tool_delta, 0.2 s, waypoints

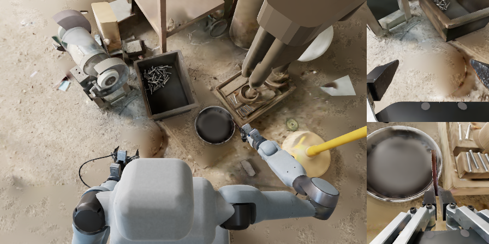R 351 1406 403, -25 77 58, 82 -16 55, 7. L -277 1312 272, 8 60 80, 99 2 -12, 101. Camera 1541, 1 95 30, 100 -1 0

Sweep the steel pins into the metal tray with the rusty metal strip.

R483570505495499497493
